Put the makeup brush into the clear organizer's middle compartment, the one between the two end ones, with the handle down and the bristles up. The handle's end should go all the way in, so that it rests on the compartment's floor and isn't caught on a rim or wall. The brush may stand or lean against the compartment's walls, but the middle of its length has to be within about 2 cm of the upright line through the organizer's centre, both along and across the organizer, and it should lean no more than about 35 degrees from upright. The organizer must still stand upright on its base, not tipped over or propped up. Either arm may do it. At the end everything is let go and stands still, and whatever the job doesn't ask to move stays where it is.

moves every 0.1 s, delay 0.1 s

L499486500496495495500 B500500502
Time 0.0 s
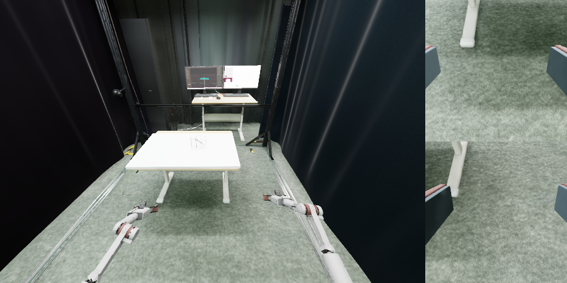C531 R596698404498567574600503501078e604655257 L398703390499565576600502500079e393657242 E500530

R496500501 L495470500492490490500
R496500501 L488450502489485485500
R498500501 L480441502487480482500
L473438505488478483500
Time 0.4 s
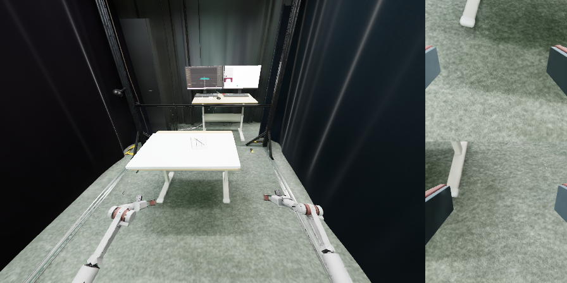C531 R596698404498567574600502501078e604655257 L395691388499577564597487518079e395656254 E500530

L468441505488478485500
L461446504488479487500
L457448504488479488500
L454452502489479490500
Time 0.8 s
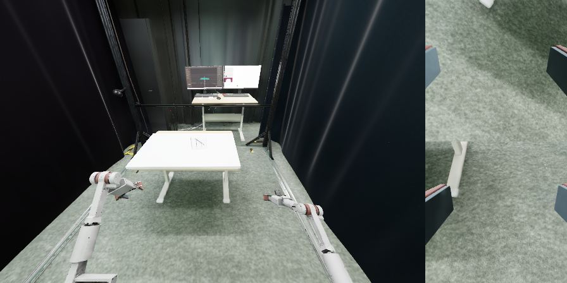C531 R596698404498567574600502501078e604655257 L381668388499589545581474552079e396646281 E500530

L451455502489479492500
L450459501489480493500
L450459502490481494500
L448462500490481495500
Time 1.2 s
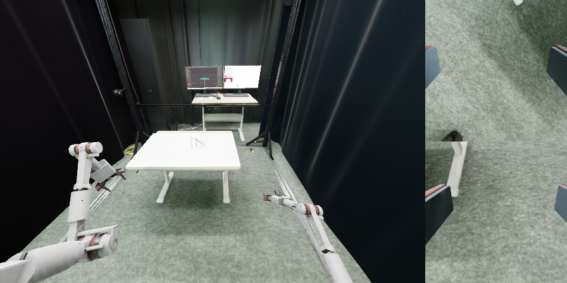C531 R596698404498567574600502501078e604655257 L361651387499596528558478578079e388629304 E500530

L447463500491481496500
L448464500491482497500
L448465499491483497500
L449468499492484498500
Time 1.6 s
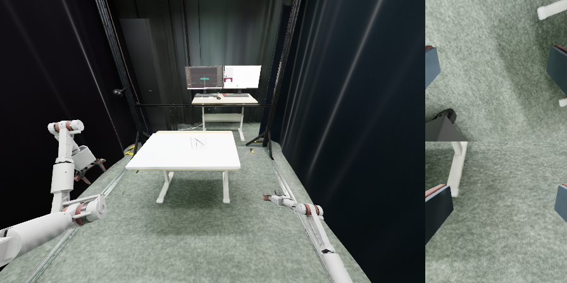C531 R596698404498567574600502501078e604655257 L339636386500599512534489593079e376608317 E500530

L451470499493485499500
L462476499494489500500
L473483499496492500500
L486491500498496500500
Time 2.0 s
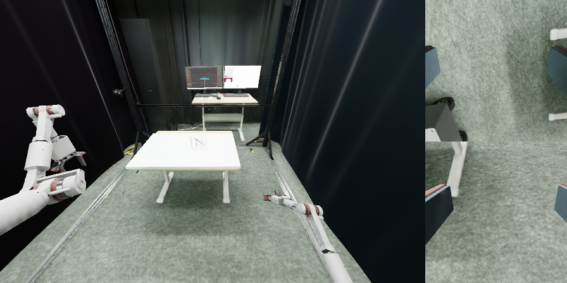C531 R596698404498567574600502501078e604655257 L320624385500600502514498599079e364588322 E500530

L497496501
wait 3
B503502494
B506505488
B509507483
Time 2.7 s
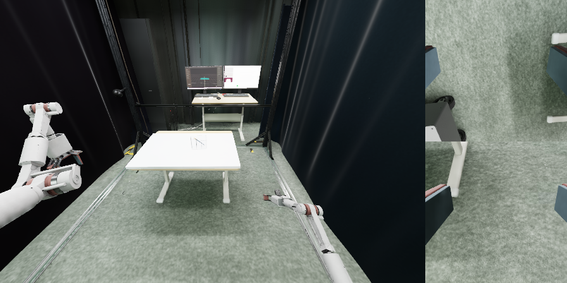C531 R596698404498567574600502501078e604655257 L318623384500600500512500599079e362583323 E500530

B511509481
B512509479
B512509479
B512509479
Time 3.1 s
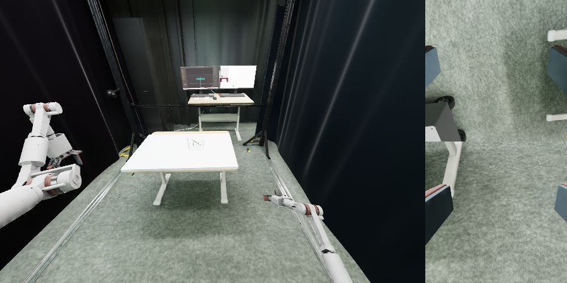C531 R596698404498567574600502501078e604655257 L318623384500600500512500599079e362583322 E500530

B512510479
B512510479
B512510479
B512510479
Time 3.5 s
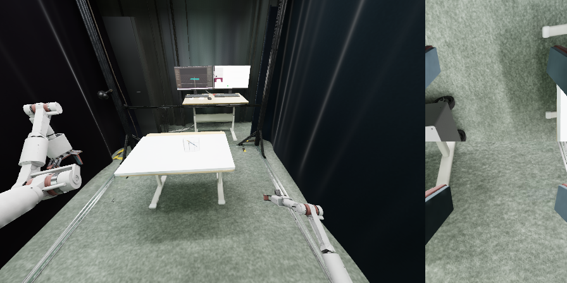C531 R596698404498567574600502501078e604655257 L318623384500600500512500599079e362583322 E500530

B512509479
B512509479
B511509479
B511510479
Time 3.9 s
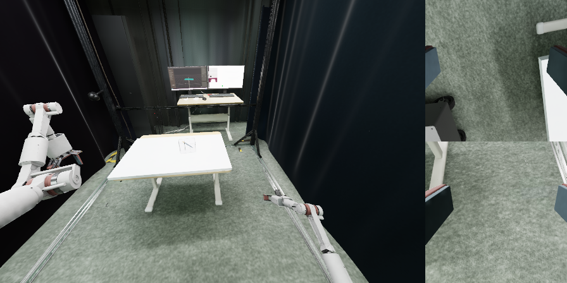C531 R596698404498567574600502501078e604655257 L318623384500600500512500599079e362583322 E500530

B511510479
B512510479
B512510479
B512509479
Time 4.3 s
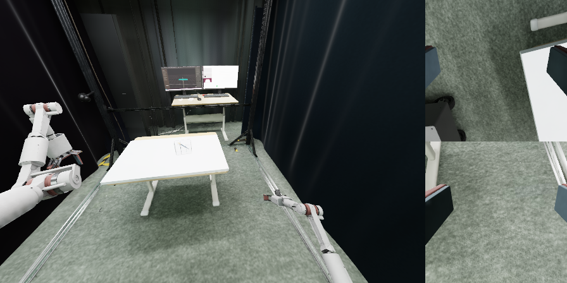C531 R596698404498567574600502501078e604655257 L318623384500600500512500599079e362583322 E500530

B512509479
B512509479
B512510479
B512510479
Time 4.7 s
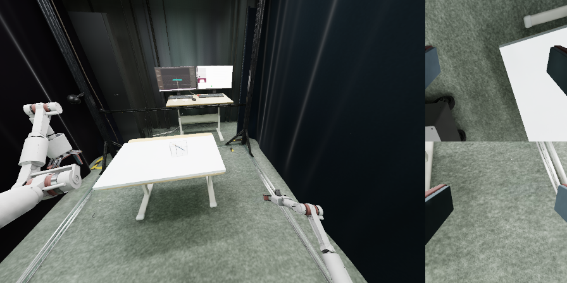C531 R596698404498567574600502501078e604655257 L318623384500600500512500599079e362583322 E500530

B512510479
B512510479
B511509479
B511509479
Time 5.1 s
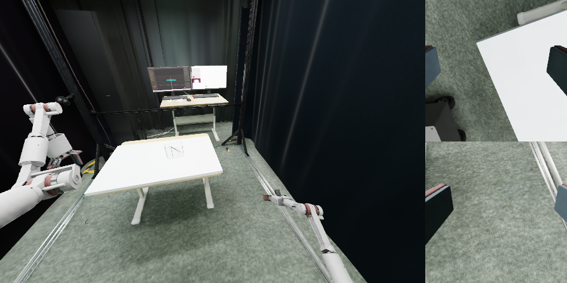C531 R596698404498567574600502501078e604655257 L318623384500600500512500599079e362583322 E500530

B511509479
B512510479
B512510479
B512510479
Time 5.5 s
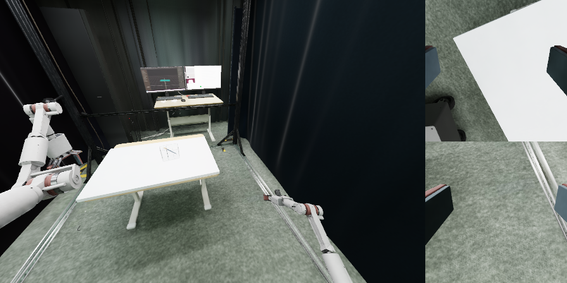C531 R596698404498567574600502501078e604655257 L318623384500600500512500599079e362583322 E500530

B512510479
B512510479
B512510479
B511509479
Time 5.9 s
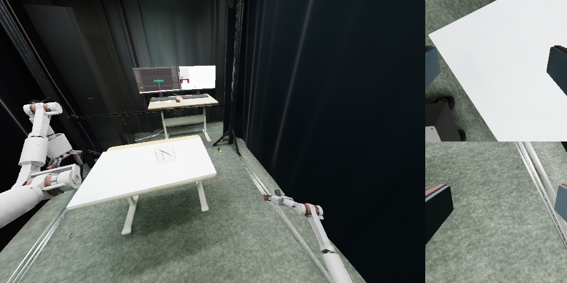C531 R596698404498567574600502501078e604655257 L318623384500600500512500599079e362583322 E500530

B511509479
B511509479
B512510479
B512510479
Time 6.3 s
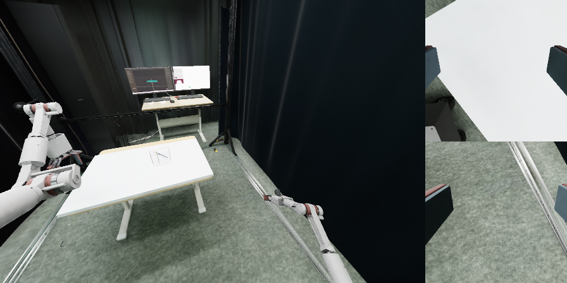C531 R596698404498567574600502501078e604655257 L318623384500600500512500599079e362583322 E500530

B512510479
B512510479
B511510479
B511510479
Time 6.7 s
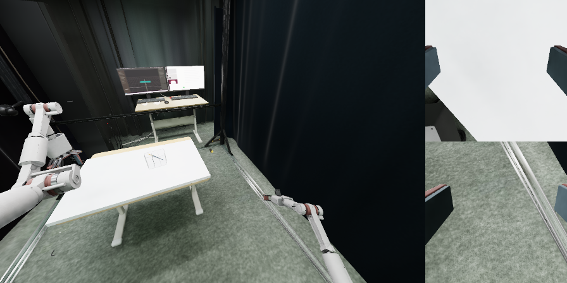C531 R596698404498567574600502501078e604655257 L318623384500600500512500599079e362583322 E500530

B511510479
B512509479
B512509479
B512509479
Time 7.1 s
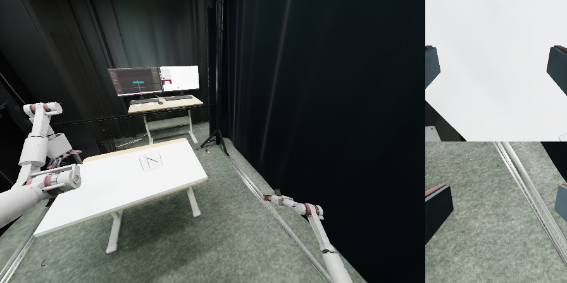C531 R596698404498567574600502501078e604655257 L318623384500600500512500599079e362583322 E500530

B512510479
B511510479
B511510479
B511510479
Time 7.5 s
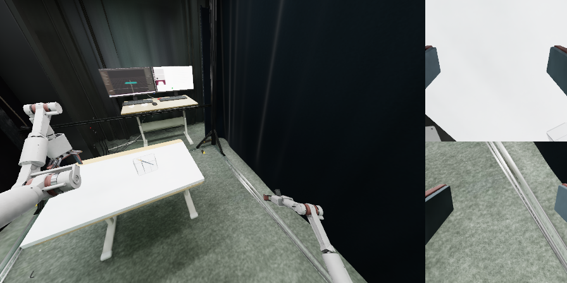C531 R596698404498567574600502501078e604655257 L318623384500600500512500599079e362583322 E500530

B511510479
B512510479
B512510479
B512509479
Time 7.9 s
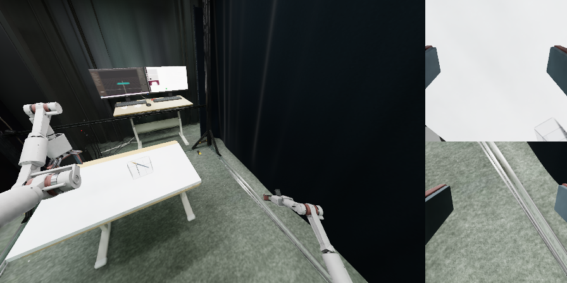C531 R596698404498567574600502501078e604655257 L318623384500600500512500599079e362583322 E500530

B511509479
B511509480
B511510479
B511510479
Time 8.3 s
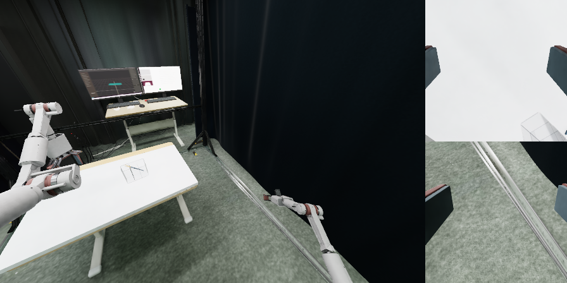C531 R596698404498567574600502501078e604655257 L318623384500600500512500599079e362583322 E500530

B512510479
B512510479
B512510479
B511510479
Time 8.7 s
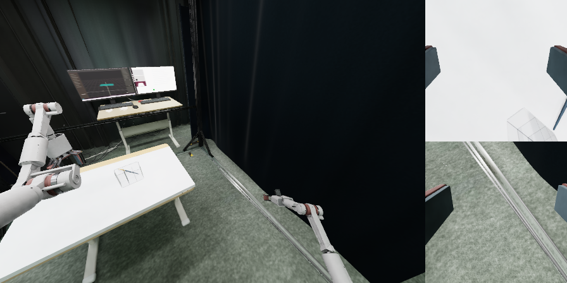C531 R596698404498567574600502501078e604655257 L318623384500600500512500599079e362583322 E500530

B511510479
B511510479
B511509479
B511509479
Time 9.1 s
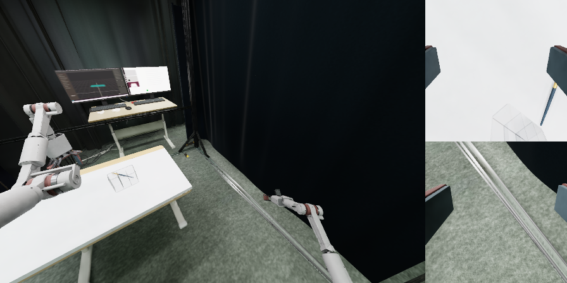C531 R596698404498567574600502501078e604655257 L318623384500600500512500599079e362583322 E500530

B511509479
B511510479
B511510479
B512510479
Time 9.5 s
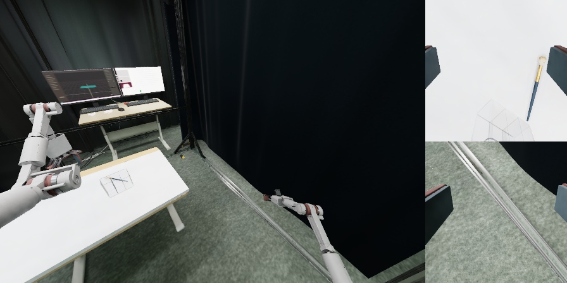C531 R596698404498567574600502501078e604655257 L318623384500600500512500599079e362583322 E500530

B512510479
B512510479
B511509479
B508507485
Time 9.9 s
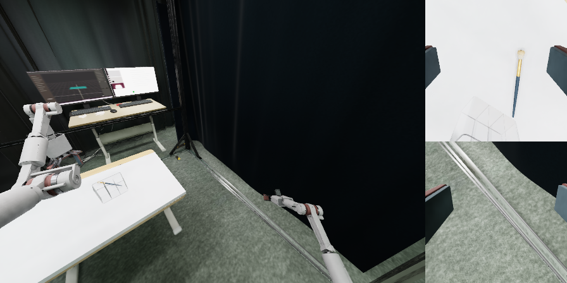C531 R596698404498567574600502501078e604655257 L318623384500600500512500599079e362583322 E500530

B505504491
hold
hold
hold
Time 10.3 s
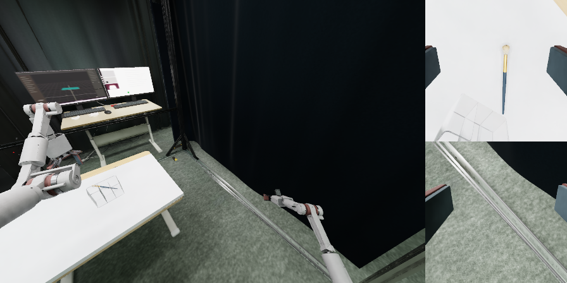C531 R596698404498567574600502501078e604655257 L318623384500600500512500599079e362583322 E500530

hold
hold
L507508501500500500461
L515516503500500500461
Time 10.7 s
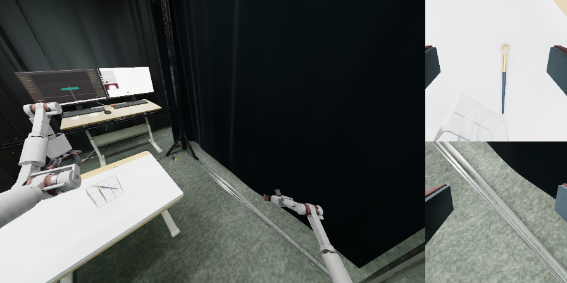C531 R596698404498567574600502501078e604655257 L318623384499600500512500599075e363584322 E500530

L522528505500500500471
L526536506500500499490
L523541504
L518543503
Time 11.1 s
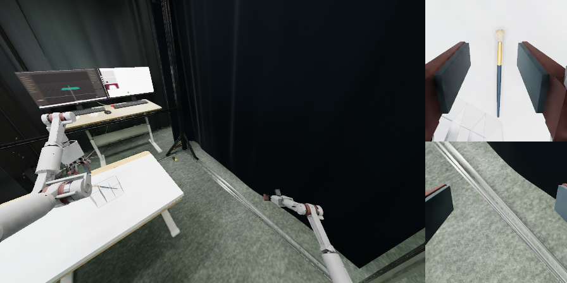C531 R596698404498567574600502501078e604655257 L327636387500600500512500599039e368594321 E500530

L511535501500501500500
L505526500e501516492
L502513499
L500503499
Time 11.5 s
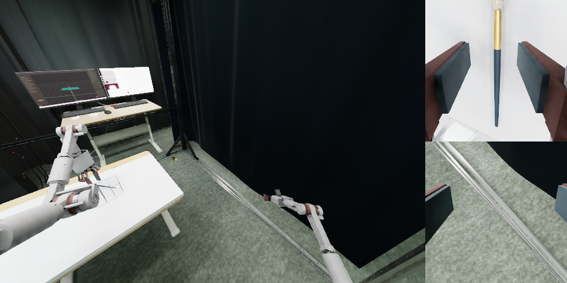C531 R596698404498567574600502501078e604655257 L332649388501600500513499599039e372602319 E500530

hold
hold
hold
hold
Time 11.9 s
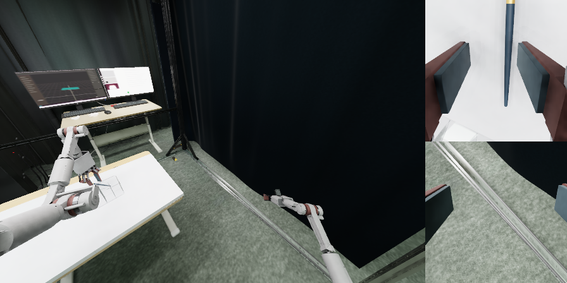C531 R596698404498567574600502501078e604655257 L332650388501600500513500599039e372603319 E500530

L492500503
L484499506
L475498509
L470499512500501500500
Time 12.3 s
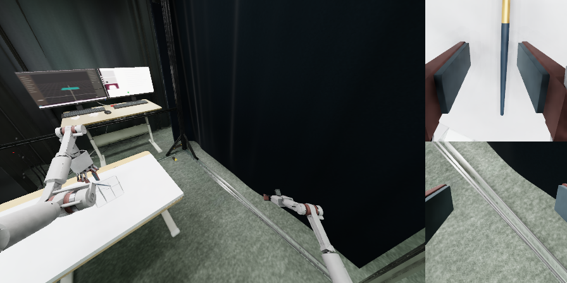C531 R596698404498567574600502501078e604655257 L327650390501600501513499599039e369599319 E500530

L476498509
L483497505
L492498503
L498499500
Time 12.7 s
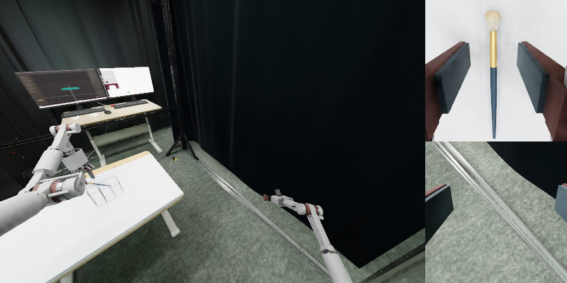C531 R596698404498567574600502501078e604655257 L318649393500600501514499599039e363589321 E500530

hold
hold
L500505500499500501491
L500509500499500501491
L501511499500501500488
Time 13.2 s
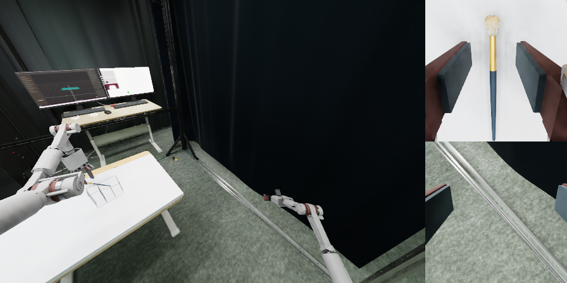C531 R596698404498567574600502501078e604655257 L318650393500600501514500599034e363588321 E500530

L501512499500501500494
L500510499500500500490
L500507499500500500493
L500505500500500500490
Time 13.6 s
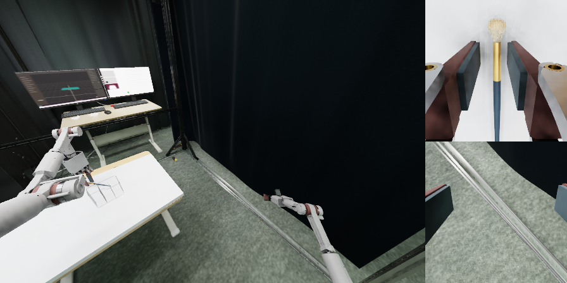C531 R596698404498567574600502501078e604655257 L317654392499600500514501599020e363590320 E500530

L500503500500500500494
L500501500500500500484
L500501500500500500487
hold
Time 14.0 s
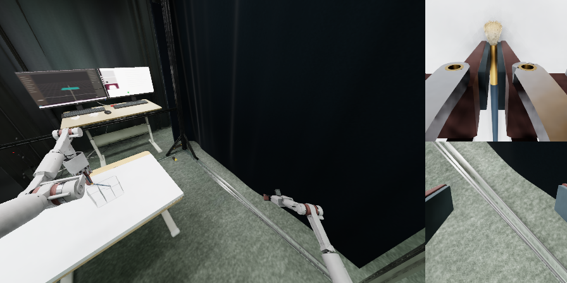C531 R596698404498567574600502501078e604655257 L317655393499600500514500599005e363591320 E500530

hold
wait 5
L499490501499499501496
L498480502
L505465505499495511496
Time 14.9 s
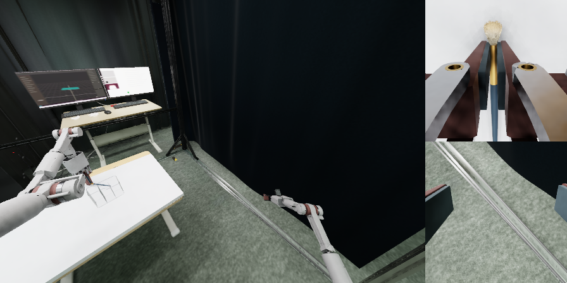C531 R596698404498567574600502501078e604655257 L317653393499600499513501599005e364590321 E500530

L512455505497491521496
L528456507498491522496
L540458505499492521496
L546464504499493518496
